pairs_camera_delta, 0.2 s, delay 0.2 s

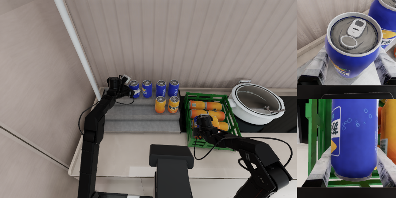R 319 186 822, 15 3 99, 99 -1 -15, 66. L -91 -73 884, 60 -29 74, 77 47 -44, 66. Camera 843, -1 -67 -75

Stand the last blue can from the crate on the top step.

R: position x=-2 y=-15 z=-17 rotation rx=+0.2 ry=-0.2 rz=+0.1 grip=-41 | L: position x=-10 y=+8 z=-8 rotation rx=+0.1 ry=+0.2 rz=-0.1 grip=+15
